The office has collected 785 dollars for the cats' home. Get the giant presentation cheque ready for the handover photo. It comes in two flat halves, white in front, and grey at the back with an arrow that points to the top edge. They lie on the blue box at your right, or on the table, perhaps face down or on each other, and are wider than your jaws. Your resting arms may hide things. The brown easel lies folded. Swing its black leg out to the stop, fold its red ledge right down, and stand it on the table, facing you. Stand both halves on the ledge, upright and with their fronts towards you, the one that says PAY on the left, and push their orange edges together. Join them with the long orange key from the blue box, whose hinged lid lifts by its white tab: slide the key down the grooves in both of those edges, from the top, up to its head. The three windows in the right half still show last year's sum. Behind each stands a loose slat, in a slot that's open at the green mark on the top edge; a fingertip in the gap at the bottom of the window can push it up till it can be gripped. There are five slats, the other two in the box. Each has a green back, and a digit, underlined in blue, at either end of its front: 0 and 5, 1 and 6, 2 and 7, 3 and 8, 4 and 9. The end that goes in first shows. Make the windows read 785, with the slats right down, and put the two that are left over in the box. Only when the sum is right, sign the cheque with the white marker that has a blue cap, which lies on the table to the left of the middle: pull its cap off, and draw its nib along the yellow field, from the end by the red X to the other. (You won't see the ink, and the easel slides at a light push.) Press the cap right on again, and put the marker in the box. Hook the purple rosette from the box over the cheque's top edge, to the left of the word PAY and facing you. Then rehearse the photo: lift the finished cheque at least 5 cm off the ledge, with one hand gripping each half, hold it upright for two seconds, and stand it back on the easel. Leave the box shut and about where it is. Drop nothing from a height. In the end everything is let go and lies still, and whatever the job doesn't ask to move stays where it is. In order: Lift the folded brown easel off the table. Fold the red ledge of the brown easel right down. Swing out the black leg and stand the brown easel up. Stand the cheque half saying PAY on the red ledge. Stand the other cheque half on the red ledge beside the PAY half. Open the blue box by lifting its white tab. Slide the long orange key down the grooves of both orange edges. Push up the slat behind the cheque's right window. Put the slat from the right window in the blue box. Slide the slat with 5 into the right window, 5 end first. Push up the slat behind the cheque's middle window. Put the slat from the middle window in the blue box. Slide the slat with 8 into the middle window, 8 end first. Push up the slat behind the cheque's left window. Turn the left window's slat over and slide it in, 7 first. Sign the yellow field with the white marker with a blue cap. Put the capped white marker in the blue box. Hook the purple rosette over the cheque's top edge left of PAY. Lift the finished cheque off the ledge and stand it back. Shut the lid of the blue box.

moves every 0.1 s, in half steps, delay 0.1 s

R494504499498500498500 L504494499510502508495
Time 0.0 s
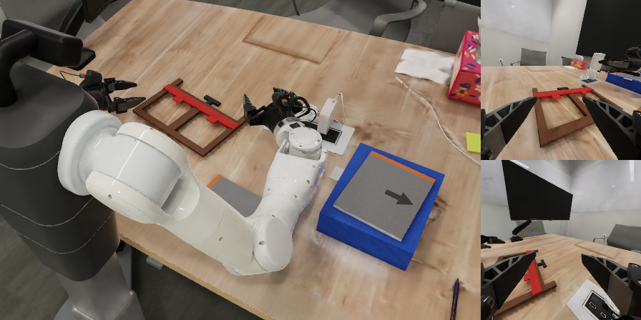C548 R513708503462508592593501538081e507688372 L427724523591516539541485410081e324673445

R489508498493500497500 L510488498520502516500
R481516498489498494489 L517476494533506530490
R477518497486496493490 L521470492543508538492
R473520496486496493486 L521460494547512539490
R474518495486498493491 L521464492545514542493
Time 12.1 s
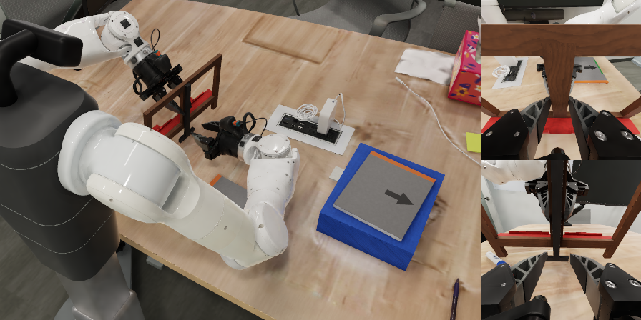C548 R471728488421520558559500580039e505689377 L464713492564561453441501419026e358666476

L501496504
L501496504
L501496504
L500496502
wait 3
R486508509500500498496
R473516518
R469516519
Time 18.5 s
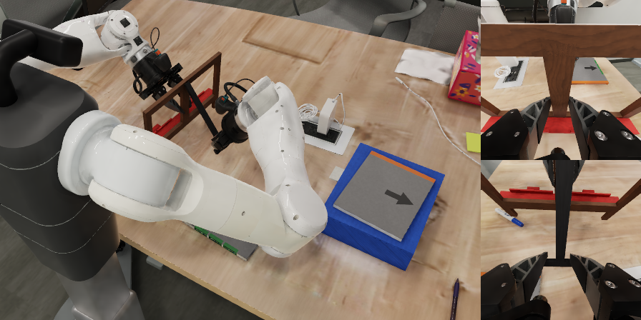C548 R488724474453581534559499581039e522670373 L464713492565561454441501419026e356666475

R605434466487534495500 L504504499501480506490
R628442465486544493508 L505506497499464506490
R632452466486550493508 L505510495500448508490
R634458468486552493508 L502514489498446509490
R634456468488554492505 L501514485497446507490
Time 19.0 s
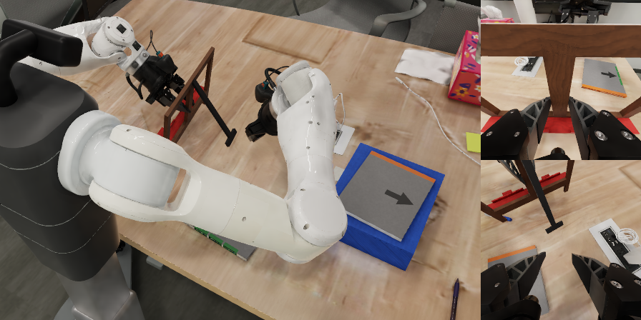C548 R518711465472588537585505552048e528659364 L466713493573565481476498403026e350671470

R635460470491556494507 L505514485497446507490
R637466471493554495505 L508514480495446505490
R642482476495554495506 L514512477495448505490
R660490475494560491500e520406496 L517512474495448503490e538576437
R658500481496558491506 L523508473494446501490e547562449
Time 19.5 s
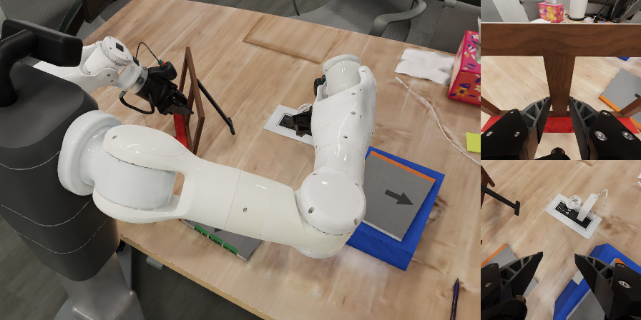C548 R553706458495592540600504503058e531646361 L467716494569570519528498404026e351684458

R649506491500554492505 L520508477496444503490
R640514495503552495507 L519508482497440505490e582566434
R634522496505552497505 L521508475495438503490e602568419
R622522497507548496505 L525508474495436503490e613558417
R610522497507542496500 L527510472494438501490e617542422
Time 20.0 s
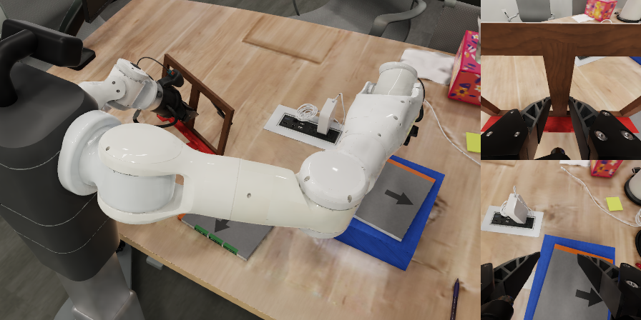C548 R590709456520590540590499457067e532643368 L468718495546573551573502432026e366696445

R578518500506530499500 L531518471496454499490
R552512503504522501500 L525522481500466498490
R524506505502510500500e501490522 L514522489500484500490
R506500507e502484508 L509518492
L504510497
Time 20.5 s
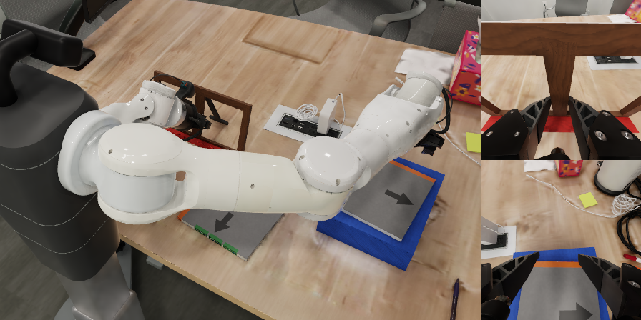C548 R602712456527588538582500443068e532644376 L472723491532574560588500453026e380701435

R502496500 L502508498
L500504498
hold
hold
hold
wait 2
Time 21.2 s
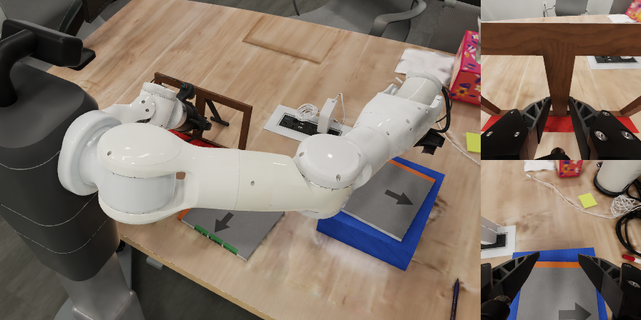C548 R603711456527588538582500443068e532643376 L472723491532573560588500453026e380701435

hold
L500502500500500500523
L500502500500500500523
L502502500498500500518
hold
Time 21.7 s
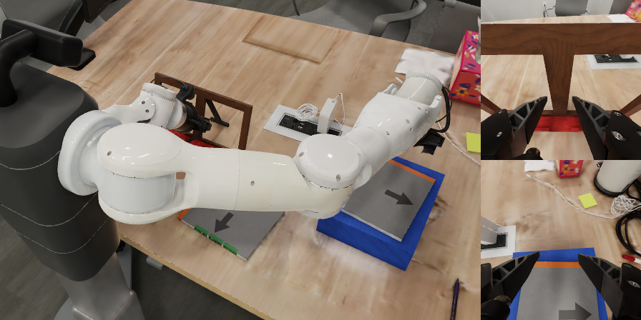C548 R602711456527588538582500443068e532644376 L472724491532574560588501453047e380701435

hold
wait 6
R500516502 L493484487
R503532505 L487470476
R502558508 L491450467495516495500
R502572510 L493440467490528492500
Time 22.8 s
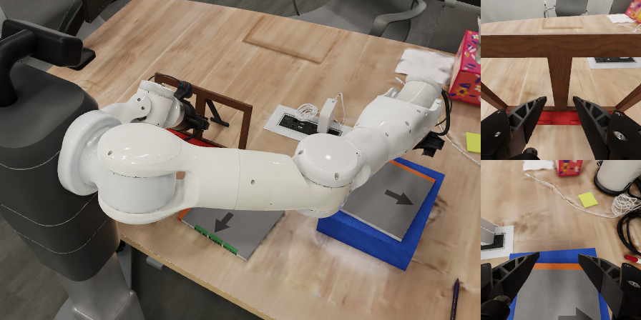C548 R604716457528588539582500443068e531645377 L471718487535575556586499448047e379701435

R496564501 L490440480492530491500
R493546495 L493448485492532491500e461486547
R486524482 L496448489494530489500e450476576
R478512472 L492442502498530490500
R475504460 L505438493496526489500
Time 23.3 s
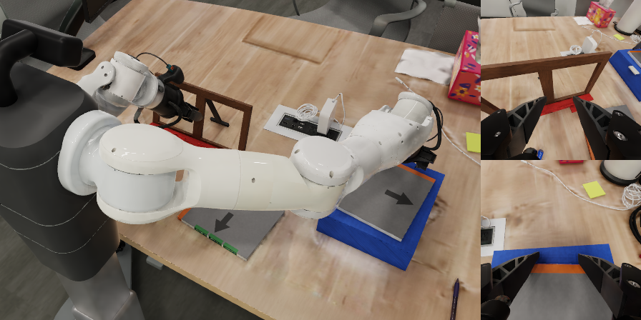C548 R601726454528588539582500443068e531648376 L471703480557575534564484425047e372698444

R473504457 L514434489495520487500e479464568
R479506468 L516448488498514488500e480464559
R482506471e503484465 L523456493498504490500
R479504470e502480463 L539456482494496491500
R482502465 L550454473492494489500e541474538
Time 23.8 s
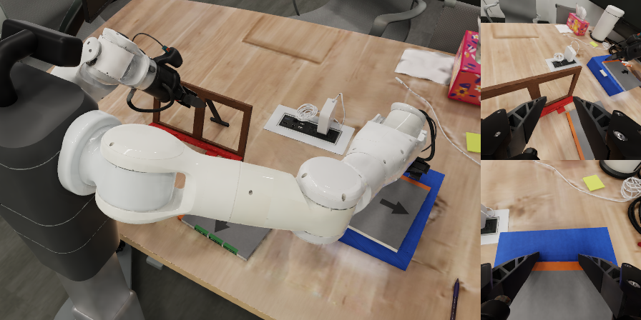C548 R596726447527588539582500443068e532646365 L476692477565571527558475423047e372692455

R481502467 L559454469491490488500e545470542
R479504468 L558456482494484491500
R479504468 L559460478492484491500
R488504480 L563458468491484488495e561466526
R496504491 L563460468491482488495e553446546
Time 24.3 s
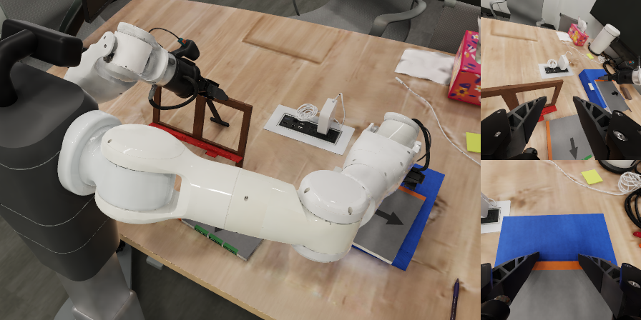C548 R592726441527588539582500443068e531644357 L490683470568567529566463435045e385686460

R498502498 L555460478496486491500
L536470488499492494500
L530476488497492495500e527464523
L528480488497492495500e525462523
L529478492499494494500
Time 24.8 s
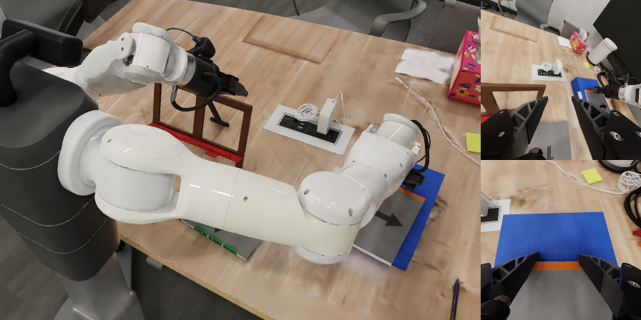C548 R591726441527588539582500443068e531643356 L500676466568565534570456444042e395677467

L525484491497494496500
L520488490497494496500e517470515
L515488493
L513488495500498498500
L513492493497496496500e508470517
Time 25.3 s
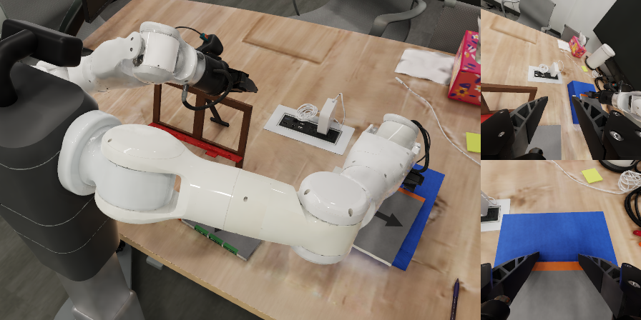C548 R591726441527588538582500443068e531643356 L505673464568564535571453447042e399670470

L513494493e506462521
L509490502502496498500
L505494503
Le501488506
Le499490506
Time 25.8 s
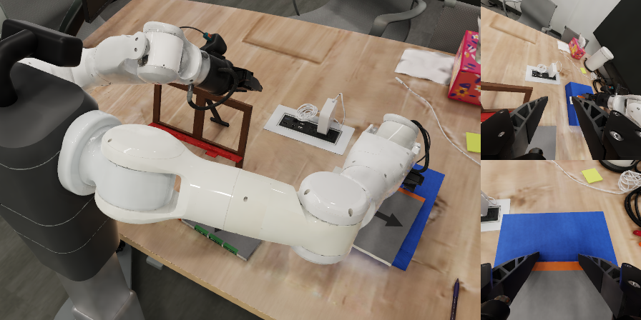C548 R591726440527588538582500443068e531643356 L507672462569563536571451450042e401666472

L499500504
hold
hold
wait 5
R500480500
R500462500
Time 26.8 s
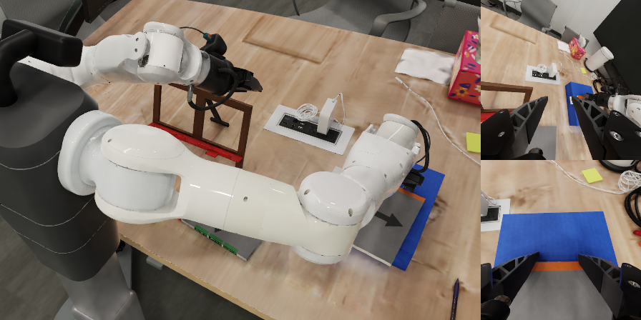C548 R591726440527589537582499443068e530642353 L507672463569563536571451450042e401665473

R488432482515514501494
R474416463527526501494
R461432431535534501487
R448452419540538504490
R444474409541538510489
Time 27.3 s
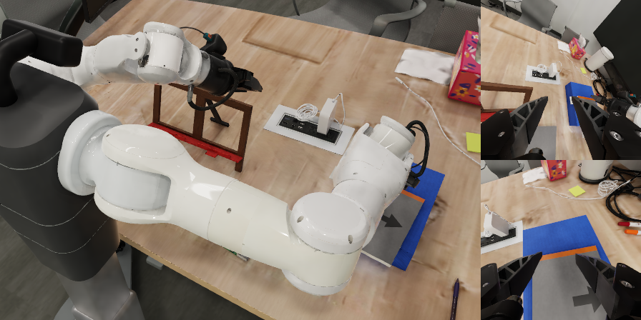C548 R583709430535578552566519427054e524632335 L507672463569563536571451450042e401665473

R447480415543538511493
R448490419544536513491
R450494425544534513494
R452502428544532517495
R453506432549528518500
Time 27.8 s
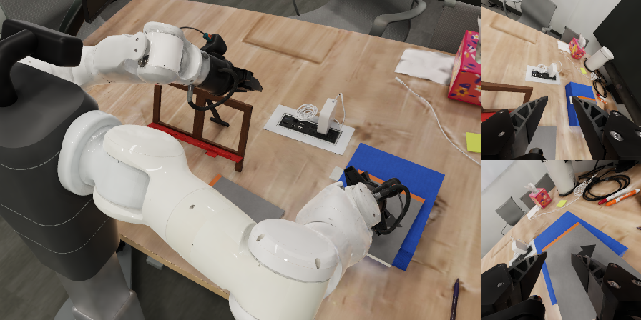C548 R570706412546557569537558427042e510620317 L507672463569563536571451450042e401665473

R456512438549526518500
R457520440549526520500
R460526447552522522500e501520496
R463534449552518522500e515534505
R464548454550514522500
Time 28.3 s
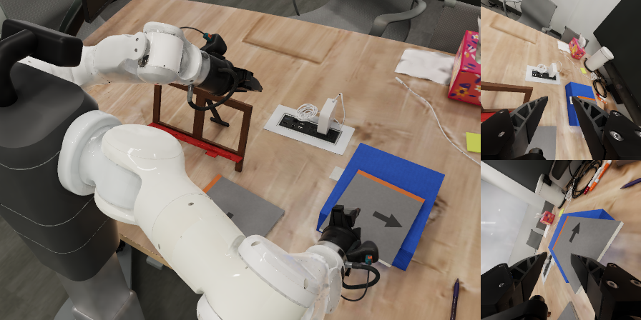C548 R559709398553529579510591460041e507623314 L507672463569563536571451450042e401665473

R464554463552512524500
R476562481541506518500
R483568495530502514500
R495550513515498505500e525562532
R504534520506496501500e486550491
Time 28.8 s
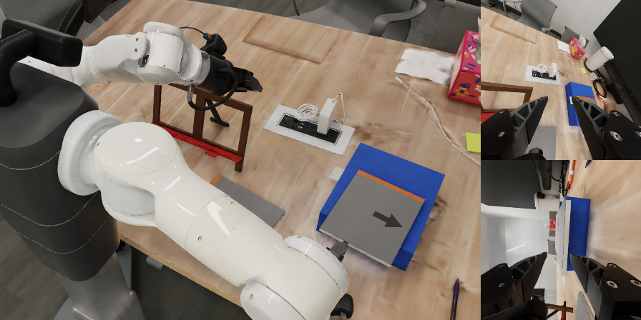C548 R553724391556513582493599489041e516637322 L507672463569563536571451450042e401665473

R512510518
R510496508
R503496504
hold
R502498502
